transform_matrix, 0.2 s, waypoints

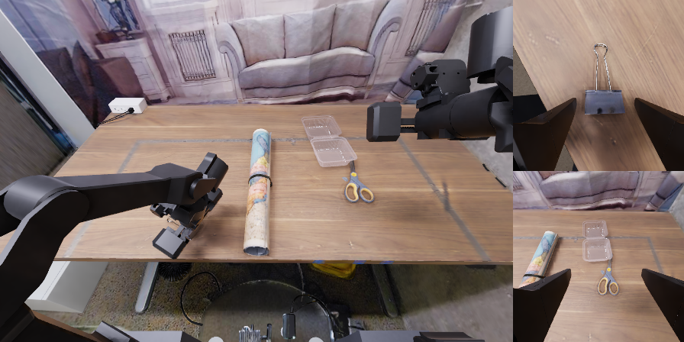R 356 -253 291, 76 -1 -65, 0 -100 1, 86. L 292 202 37, 25 30 -92, 88 -47 8, 70. Camera 6 22 541, 69 1 -73, 0 -100 -1
right matrix: 0.650 0.000 0.760 0.356 0.006 -1.000 -0.006 -0.253 0.760 0.009 -0.650 0.291; gripper: 0.086
left matrix: 0.409 0.877 0.251 0.292 0.828 -0.472 0.302 0.202 0.384 0.084 -0.920 0.037; gripper: 0.070

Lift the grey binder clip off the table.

left matrix: 0.412 0.876 0.250 0.295 0.827 -0.475 0.302 0.204 0.383 0.082 -0.920 0.022; gripper: 0.072
